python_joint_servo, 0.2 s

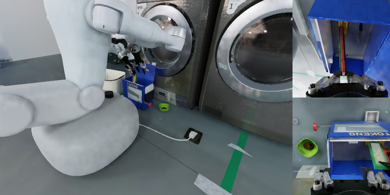R joints 12 66 -59 107 -40 6 -87, 437 7 338, 31 0 -95, -1 100 0, 60. L joints 7 -41 44 -72 141 -4 -63, 464 108 286, -10 -78 -62, 99 0 -16, 13. Camera -395 -740 728, 67 56 -49, 64 -77 0
right.servo_j([0.203, 1.159, -1.025, 1.862, -0.691, 0.113, -1.520])
right.gripper.move(0.060)
left.servo_j([0.126, -0.707, 0.776, -1.261, 2.464, -0.076, -1.105])
left.gripper.move(0.013)

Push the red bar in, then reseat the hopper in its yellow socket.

right.servo_j([0.205, 1.158, -1.027, 1.861, -0.690, 0.111, -1.518])
left.servo_j([0.131, -0.708, 0.775, -1.258, 2.466, -0.068, -1.101])
left.gripper.move(0.000)
